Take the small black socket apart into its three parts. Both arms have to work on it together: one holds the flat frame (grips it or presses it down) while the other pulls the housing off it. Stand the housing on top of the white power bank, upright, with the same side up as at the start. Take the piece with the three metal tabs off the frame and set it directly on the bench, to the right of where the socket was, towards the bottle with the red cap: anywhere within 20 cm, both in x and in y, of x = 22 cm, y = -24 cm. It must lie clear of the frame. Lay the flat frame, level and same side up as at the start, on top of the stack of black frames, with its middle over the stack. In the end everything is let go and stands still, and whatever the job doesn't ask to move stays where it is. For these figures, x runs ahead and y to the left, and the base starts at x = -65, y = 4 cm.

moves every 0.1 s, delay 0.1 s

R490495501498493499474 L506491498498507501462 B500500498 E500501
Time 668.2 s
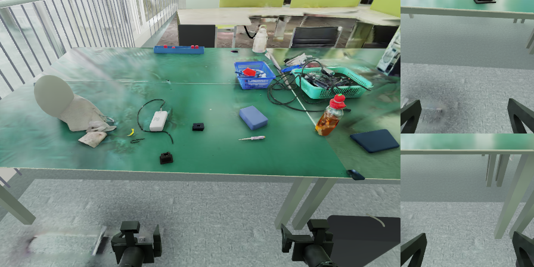C540 R576660323500538593600500500090e570646164 L454660322499538592600498502089e460646164 E500540

R482489502497487497474 L512482496495514502462
R477483503496482496486 L514474496495519504476
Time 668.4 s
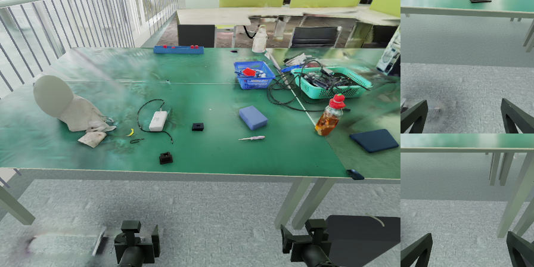C540 R572659323494540592600501506069e573646165 L456659322504541591600498496065e457646164 E500540

R478480505497482495500 L512473497495519505500
R478480506497482495500 L512473498495519504500
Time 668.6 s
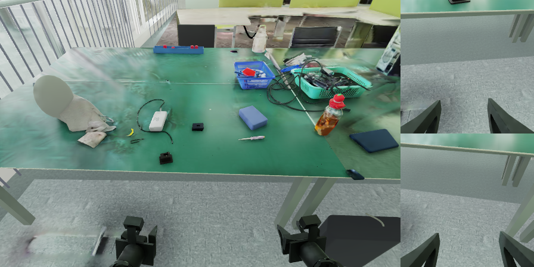C540 R566656323484543589598499519062e580647166 L459654320516545588598499483049e448646165 E500540

R477482506496482495500 L513472499496519504500
R478481506496482495500 L513472499496519504500
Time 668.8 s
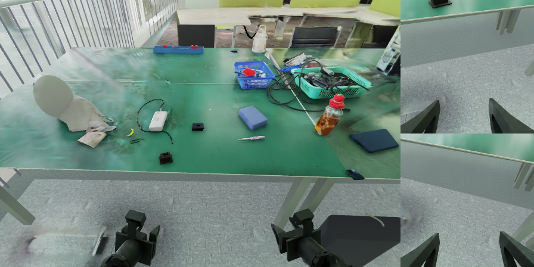C540 R561653323473546585595497532062e588647171 L463649319526549583595500470051e438646168 E500540

R478480506497481496500 L513473498495519504500
R478480506497482496500 L513472498495519504500
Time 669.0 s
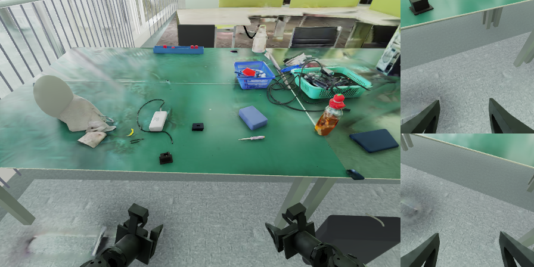C540 R555650323463549579589497545062e596647176 L466645318536553577590501457051e428645173 E500540

R478481507497482495500 L512471498496518505500e439485541
R477480507497482495500 L512472498496518505500e439481545
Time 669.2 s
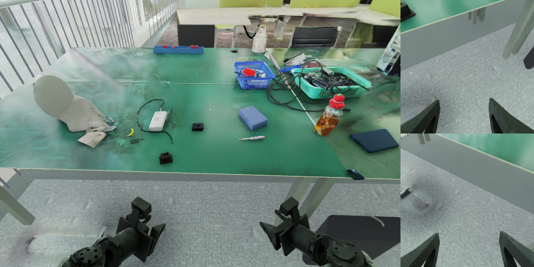C540 R549647323453552571582497556062e604647184 L468639317544556570584501446051e418643180 E500540

R480479508498482495500 L514472497495520505500e419462554
R481480508498482495500e541487555 L513473497495520504500e416452557
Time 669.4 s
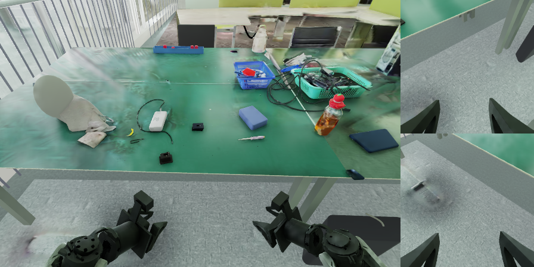C540 R542644323445555563574496568062e611646193 L471635317550558564578501438051e408640186 E500540

R480481508497483495500e539484558 L512473497495520505500e414441561
R481481509497483495500 L508479497495516505500e428446550
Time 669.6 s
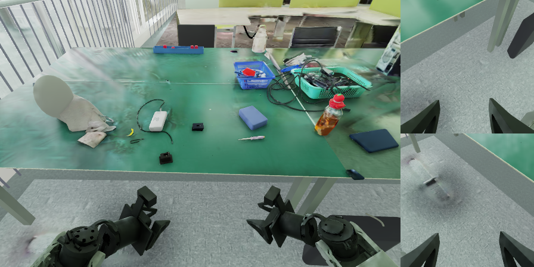C540 R537641323438557554564497577062e617644202 L473632316555560559573500432051e399636192 E500540

R481480509497483495500e528481562 L504484498496511504500e441452540
R488484509498488496500e521484546 L499489500498507504500e454459530
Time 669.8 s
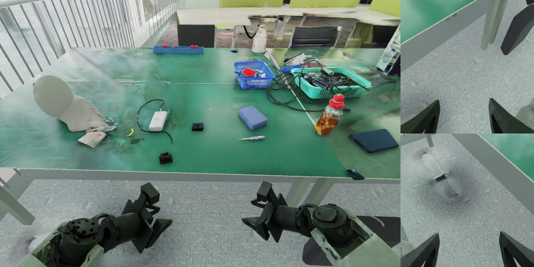C540 R532638323434560545555497583062e622641212 L475630316558561553568499427051e391630198 E500540

R490486508498489496500e518483543 L498494500499504503500e466467520
R492487509499490496500 L497497501e476475512
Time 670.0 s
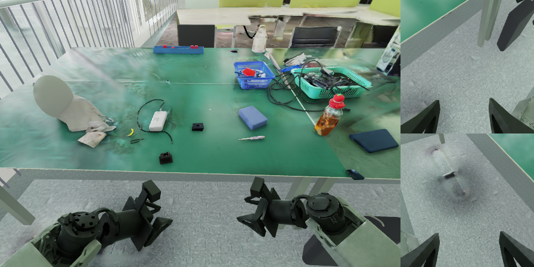C540 R528636323431562537547498588062e626639220 L475628315559564550566499424051e383624203 E500540

R494488508499492497500 L498499501
R496489508499494498500
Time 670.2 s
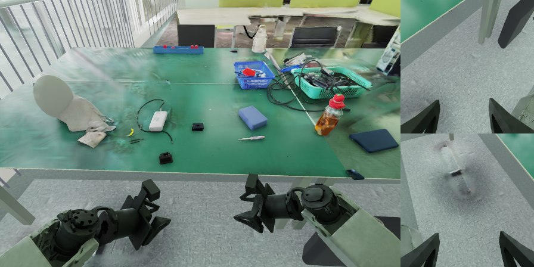C540 R525634324430564531539499592062e628636227 L474628315558565550565501424051e379619205 E500540

R499492507500497499500 Le486483507
R499495505500498499500 Le482478509
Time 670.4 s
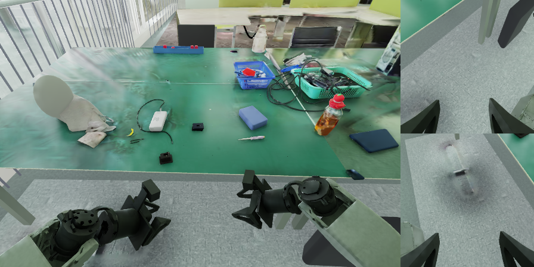C540 R524632325429564528535499593062e628635231 L475628315558564550565500424051e378618205 E500540

R499496503499497498500e511487517 L496499501
R498495504499496498500e512484520 L497498503
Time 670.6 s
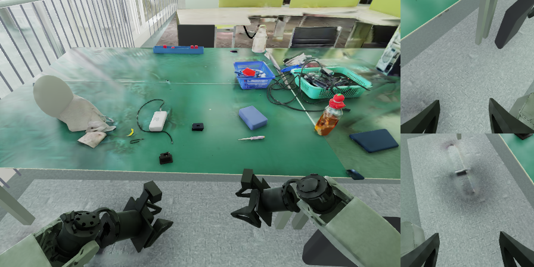C540 R522632324428565525533500594062e629634234 L475628315559565549564500423051e375615206 E500540

R502491509500497498500 Le486480508
R501492509501498498500 L502502498e481472510
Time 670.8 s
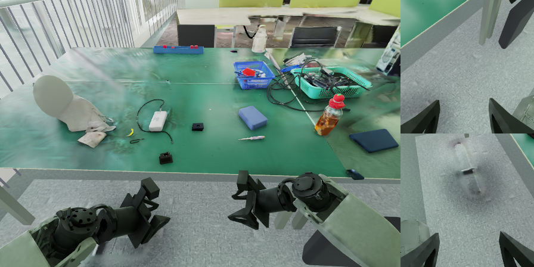C540 R521632324428566522530501596062e630631237 L475627316559564550565500424051e374613207 E500540

R499495505 L496499501
R501498503e507492508 L496497504
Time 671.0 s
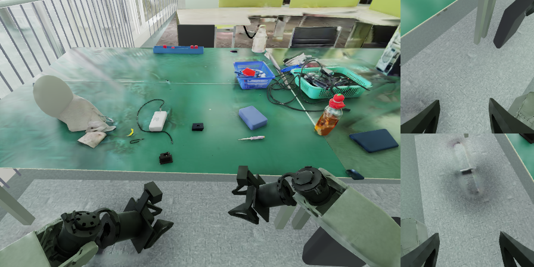C540 R520630325428566521528500596062e631630240 L475628315559565548564499423051e372610208 E500540

R504498504e507492506 L502501499e494490504
R506498504 L503503497e493489504
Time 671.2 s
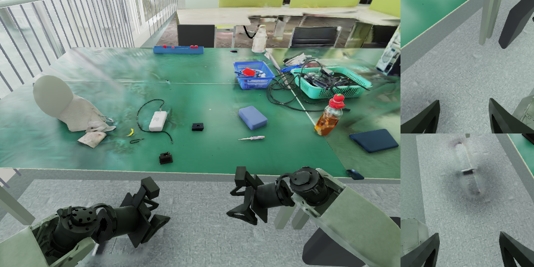C540 R519631324428566520527501596062e631630240 L475627316558564550565501424051e370608209 E500540

R506497506
R504497505 L498499502
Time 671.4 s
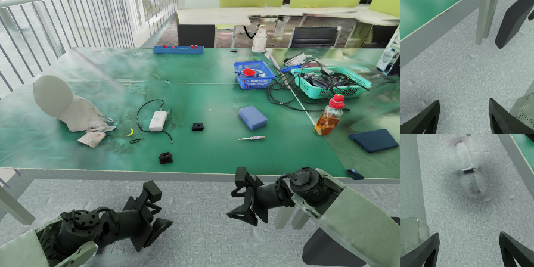C540 R520631324428566520527501596062e632629241 L476628315559565549564499423051e370607209 E500540

R503499503
R503500502
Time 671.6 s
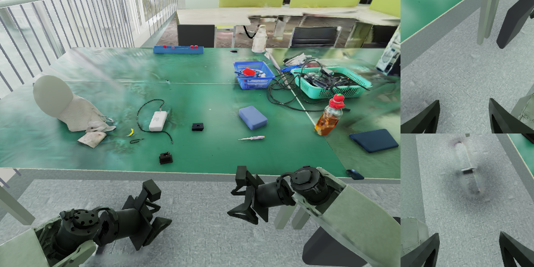C540 R520630325428566520528500596062e632629241 L475628315559564549564500423051e369606210 E500540

R502500501
hold
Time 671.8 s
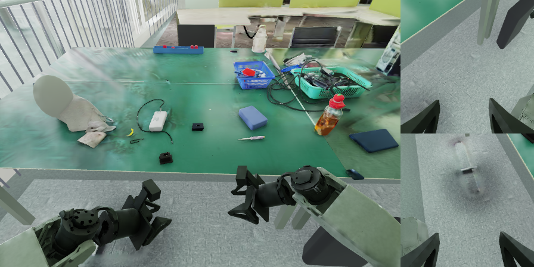C540 R521630325428567521528500596062e632628241 L475628315559564549564500423051e369606210 E500540

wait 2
B504502500
B509505500
B513507500
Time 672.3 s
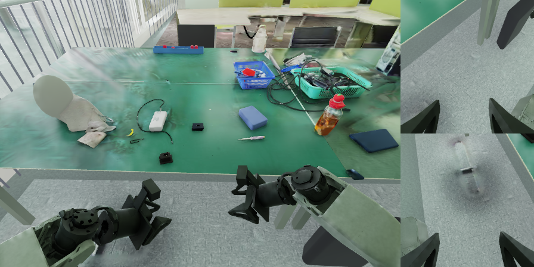C540 R521630325428567521528500596062e632628241 L475628316559564549564500424051e369606210 E500540

B516509500
B517510500
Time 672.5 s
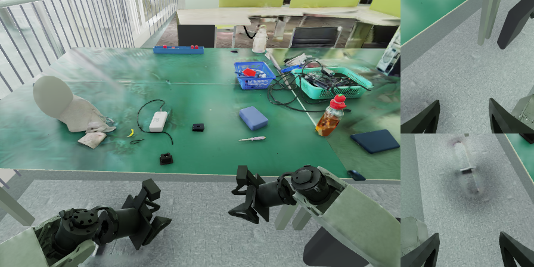C540 R520630326428567521528500596062e632628242 L475628316559564549564500424051e369606210 E500540

B517510500
B517510500
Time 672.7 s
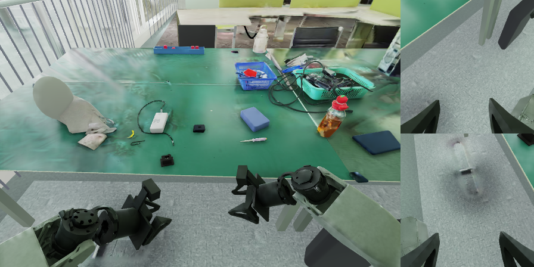C540 R522630328429567522529500596062e633628243 L476627319559564549564500423051e369606214 E500540

B517510500
B517510499
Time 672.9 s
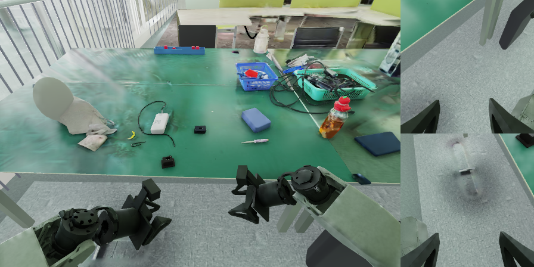C539 R526629327428567520527500596062e638627244 L480626317558564550565500424051e375604210 E500540

B517510500
B517510500
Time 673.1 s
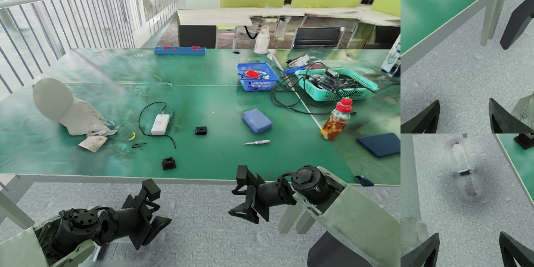C539 R526629327428567520527500596062e638627244 L480626317558564550565500424051e375604210 E500540

B518510500
B518510500
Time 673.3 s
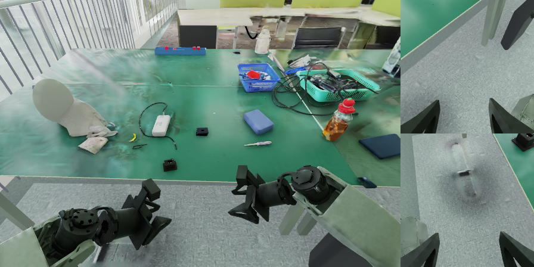C540 R522629327428567521528500596062e634627243 L476626317559564550565500424051e370604212 E500540

B518510500
B517510500
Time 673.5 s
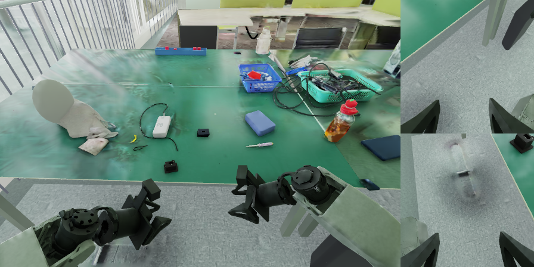C540 R522629328428567521527500596062e635627245 L477626319558564550565500424051e371605213 E500540

B517510500
B517510500
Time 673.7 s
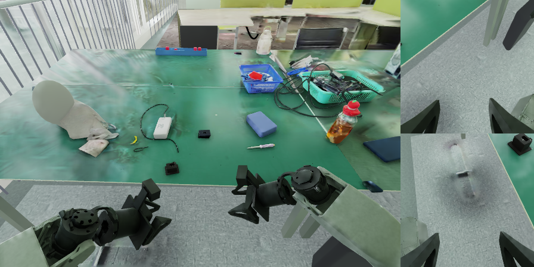C540 R520631331428567521528500596062e632629247 L475629321559564549564500423051e369607216 E500540

B517510500
B517510500
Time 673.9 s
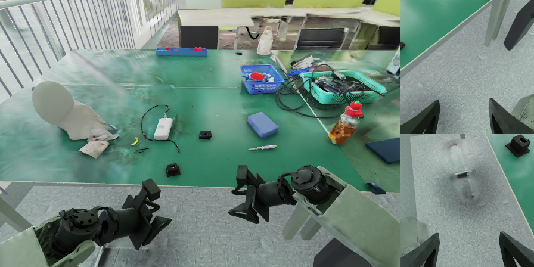C540 R523630329428567520527500596062e635628246 L477627319558564550565500424051e372605212 E500540

B517510500
B518510500
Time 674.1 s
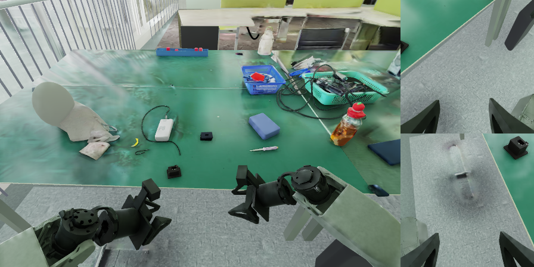C540 R519632329428567520527500596062e632631246 L473630318558564550565500424051e369608212 E500540

B518510500
B518510500
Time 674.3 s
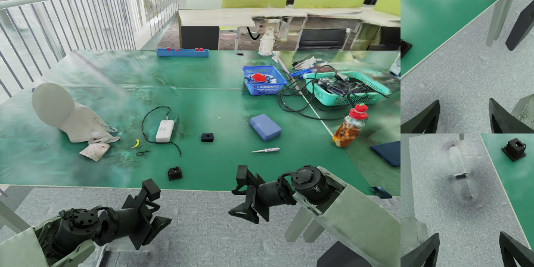C539 R521631332428567520527500596062e633629249 L475628322558564550565500424051e370606216 E500540

B517510500
B517510500
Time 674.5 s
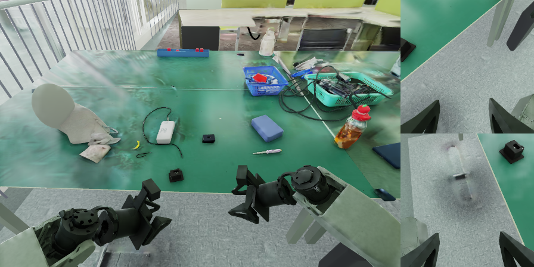C540 R523631327428567521528500596062e635629243 L477629317559564550565500424051e371607211 E500540

B517510500
B517510500
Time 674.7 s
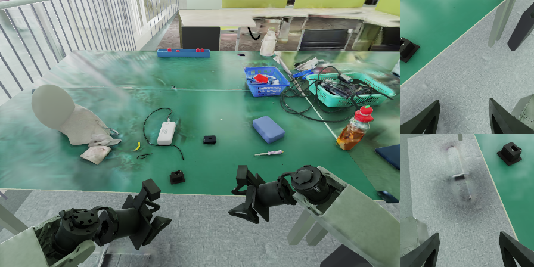C540 R518628326428567521528500596062e630627242 L473626317559564549564500423051e367604211 E500540

B517510500
B517510500
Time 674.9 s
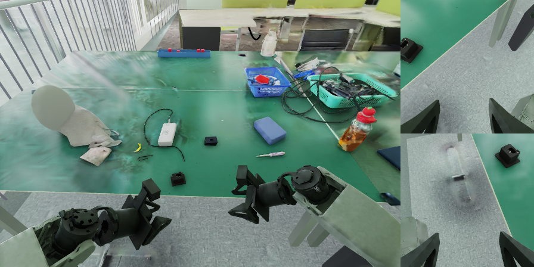C540 R523630325428567521528500596062e634628240 L477628315559564549564500423051e371606210 E500540

B517510500
B518509500
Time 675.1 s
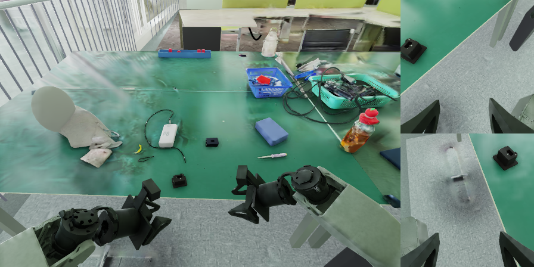C540 R524630327428567520527500596062e636628244 L478627317558564550565500424051e373605211 E500540

B518509500
B518510500
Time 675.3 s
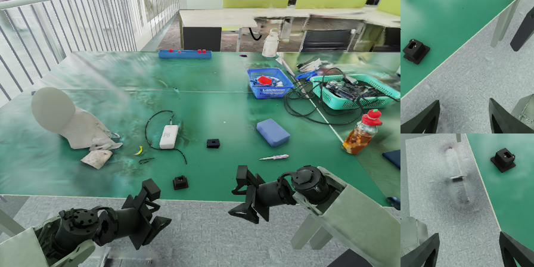C540 R524628328428567521528500596062e636626244 L478625318558564550565500424051e372603212 E500540

B517510500
B517510500
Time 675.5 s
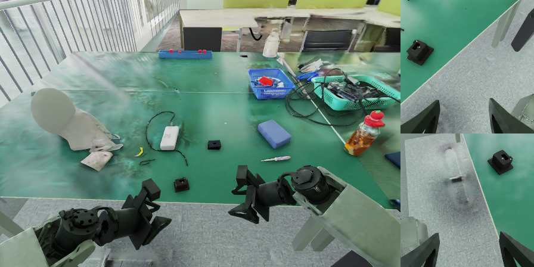C539 R521628326428567520527500596062e633626243 L475625316558564550565500424051e370603209 E500540

B517510500
B517510500
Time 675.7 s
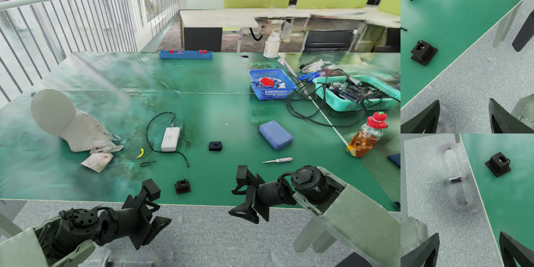C540 R524628329428567520527500596062e637626246 L479626319558564550565500424051e374604212 E500540

B517510500
B517510500
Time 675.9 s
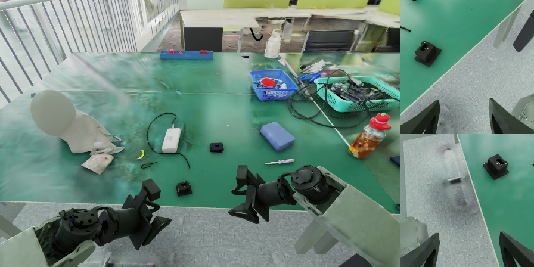C540 R524628329428567520527500596062e637626246 L479626319558564550565500424051e374604212 E500540

B518510500
B518510500
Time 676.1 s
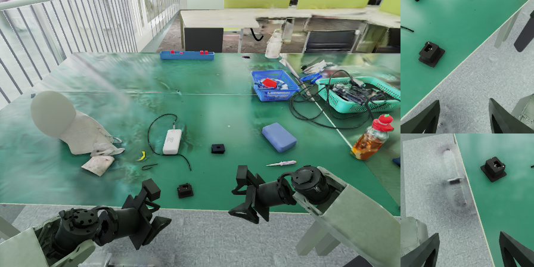C540 R522629327428567521528500596062e634627243 L477626317559564550565500424051e371604212 E500540

B518510500
B517510500
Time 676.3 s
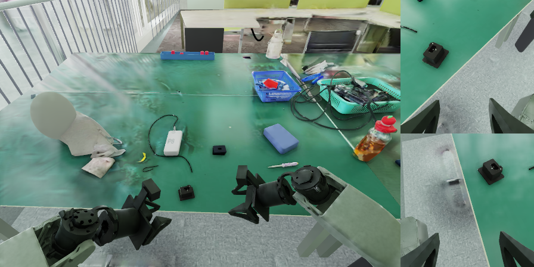C540 R522630328428567520527500596062e635628245 L476627318558564550565500424051e371606211 E500540

B517510500
B517510500
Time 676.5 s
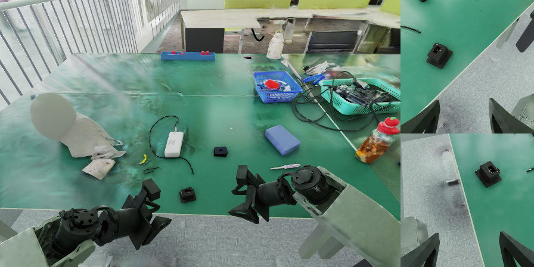C540 R520627327429567522529500596062e631626241 L474625318559564549563500423051e367603214 E500540

B517510500
B517510500
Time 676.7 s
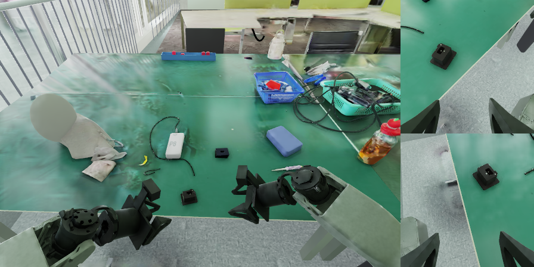C540 R522629327428567520526500596062e635627245 L477626317558564550566500424051e372605210 E500540

B517510500
B517510500
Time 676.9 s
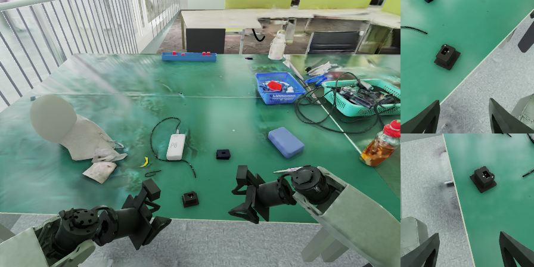C540 R524631328428567519526500597062e637629246 L478628318558564551566500425051e374606210 E500540

B518510500
B518510500
